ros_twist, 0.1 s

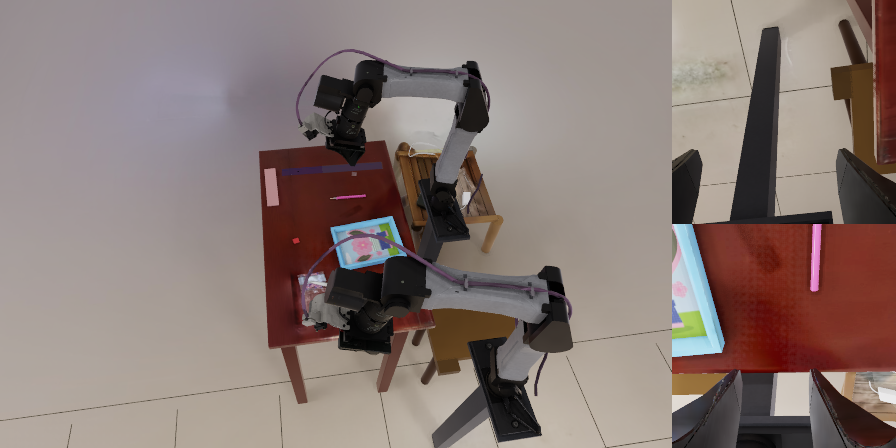R 269 -315 204, 27 2 -96, -3 -100 -3, 29. L 301 177 204, 27 -3 -96, -15 -99 -1, 56. Camera 411 487 1076, -7 -56 -82, -99 13 0

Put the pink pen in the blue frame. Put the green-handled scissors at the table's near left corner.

right_twist: {linear: {x: -0.008, y: -0.002, z: -0.054}, angular: {x: 0.00, y: 0.13, z: 0.03}}
right_gripper: {position: 0.028}
left_twist: {linear: {x: 0.006, y: -0.063, z: -0.055}, angular: {x: 0.02, y: 0.14, z: -0.05}}
left_gripper: {position: 0.056}
